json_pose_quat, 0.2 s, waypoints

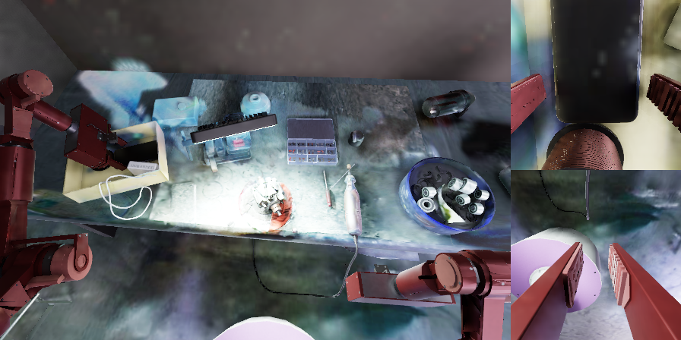R 359 -243 97, -7 0 -100, -1 -100 0, 22. L 720 483 115, 9 -29 -95, -95 -31 0, 89. Base. Head 5 62. Camera 330 1 752, 48 7 -88, 6 -100 -5
{"right": {"position": [0.359, -0.243, 0.097], "rotation": [0.001, 0.999, -0.003, -0.036], "gripper": 0.022}, "left": {"position": [0.720, 0.483, 0.115], "rotation": [0.092, 0.801, -0.578, 0.124], "gripper": 0.089}, "base": [0.000, 0.000, 0.000], "head": [0.079, 1.080]}

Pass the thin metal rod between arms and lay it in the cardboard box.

{"right": {"gripper": 0.021}, "left": {"position": [0.719, 0.483, 0.153], "rotation": [0.092, 0.801, -0.579, 0.122], "gripper": 0.082}, "head": [0.078, 1.078]}
